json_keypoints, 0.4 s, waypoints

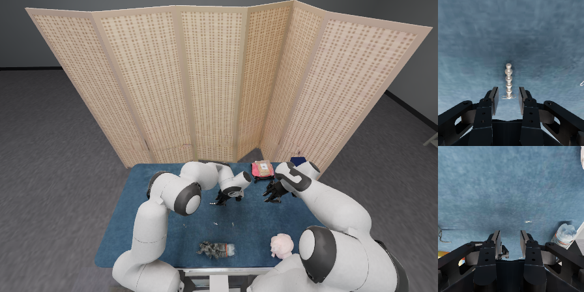R 410 -269 218, -5 51 -86, -100 -10 0, 28. L 456 15 46, -4 50 -86, -100 -8 0, 29. Camera -89 -21 1150, 69 4 -72, 6 -100 0
{"right": {"points": [415.9, -331.1, 320.7, 434.2, -267.0, 218.0, 386.1, -271.7, 217.9]}, "left": {"points": [460.8, -45.2, 149.5, 431.5, 13.4, 46.0, 480.1, 17.2, 45.9]}}

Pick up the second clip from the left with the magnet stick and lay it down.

{"right": {"points": [415.9, -331.2, 320.7, 434.3, -267.1, 218.0, 386.0, -271.8, 217.9]}, "left": {"points": [460.3, -46.1, 123.4, 430.9, 12.1, 19.7, 479.5, 15.8, 19.6]}}
